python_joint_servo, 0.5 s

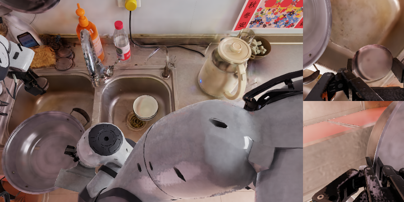R joints 46 21 19 -139 10 181 62, 246 225 70, 7 39 -92, 20 89 40, 11. L joints 42 2 -30 -141 -10 145 77, 488 389 145, 9 -9 -99, 85 52 2, 65. Camera 93 8 818, 44 -2 -90, -2 -100 1
right.servo_j([0.809, 0.370, 0.326, -2.424, 0.179, 3.166, 1.089])
right.gripper.move(0.011)
left.servo_j([0.726, 0.033, -0.520, -2.456, -0.176, 2.531, 1.335])
left.gripper.move(0.065)

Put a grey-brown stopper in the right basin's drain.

right.gripper.move(0.000)
left.servo_j([0.729, -0.021, -0.514, -2.486, -0.208, 2.497, 1.314])
left.gripper.move(0.025)
